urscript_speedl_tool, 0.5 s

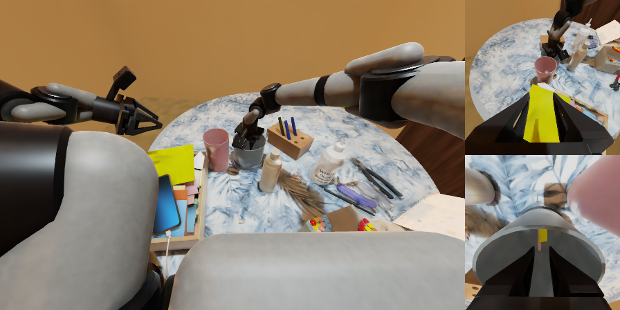R 58 454 485, -1 100 0, -88 -1 47, 26. L -223 250 377, 69 58 44, 53 0 -85, 41. Base. Camera 540, -1 72 69, 100 2 0

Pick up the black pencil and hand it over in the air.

speedl(in_tool([0.009, -0.041, -0.187, -0.14, 0.10, 0.54]), a=5) # right
rq_move(184) # right
speedl(in_tool([0.000, 0.000, 0.000, 0.00, 0.00, 0.00]), a=5) # left
rq_move(138) # left
set_base([0.000, 0.000, 0.000])
